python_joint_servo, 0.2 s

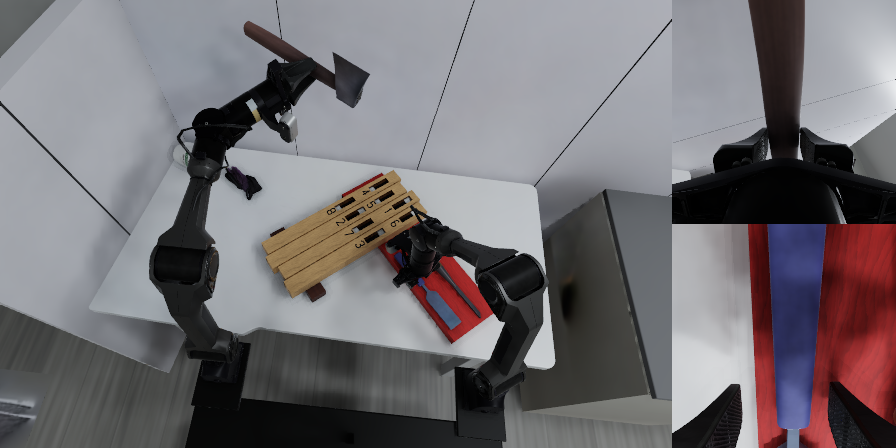R joints 32 107 -60 -5 53 -6, 251 -156 46, -11 -8 -99, 65 -76 -1, 48. L joints -1 97 -97 82 -48 16, 471 145 520, 66 -74 14, -27 -6 96, 34. Camera -152 46 1089, 46 3 -89, 10 -99 2
right.servo_j([0.555, 1.873, -1.042, -0.084, 0.925, -0.108])
right.gripper.move(0.048)
left.servo_j([-0.010, 1.694, -1.696, 1.431, -0.844, 0.285])
left.gripper.move(0.034)

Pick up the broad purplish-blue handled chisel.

right.servo_j([0.553, 1.872, -1.042, -0.091, 0.924, -0.103])
right.gripper.move(0.044)
left.gripper.move(0.000)
